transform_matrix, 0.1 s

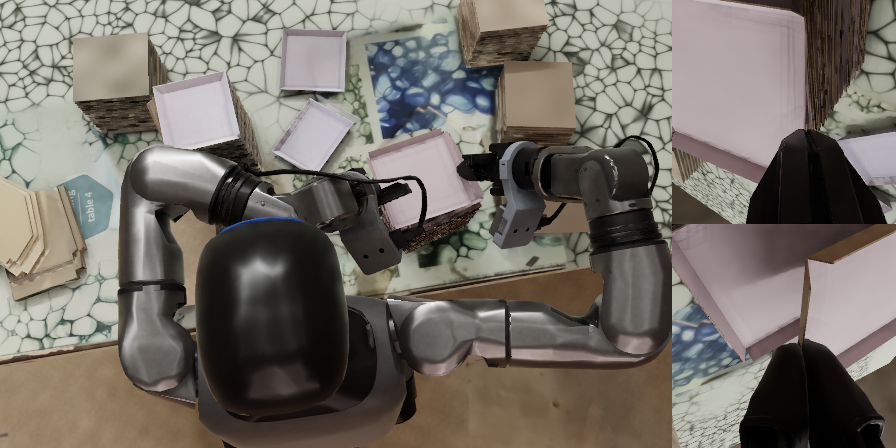R 192 -238 178, 36 46 -81, -7 88 47, 0. L 179 -123 176, 26 -43 -86, -11 87 -47, 0. Camera -48 -30 948, 25 -4 -97, -17 -99 0
right matrix: -0.929 -0.072 0.362 0.192 0.111 0.881 0.461 -0.238 -0.353 0.468 -0.810 0.178; gripper: 0.000
left matrix: -0.959 -0.108 0.261 0.179 -0.216 0.874 -0.434 -0.123 -0.181 -0.473 -0.862 0.176; gripper: 0.000

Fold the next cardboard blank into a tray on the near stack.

right matrix: -0.923 -0.163 0.349 0.202 0.036 0.866 0.499 -0.254 -0.383 0.473 -0.793 0.166
left matrix: -0.926 -0.163 0.340 0.180 -0.298 0.869 -0.396 -0.139 -0.231 -0.468 -0.853 0.170
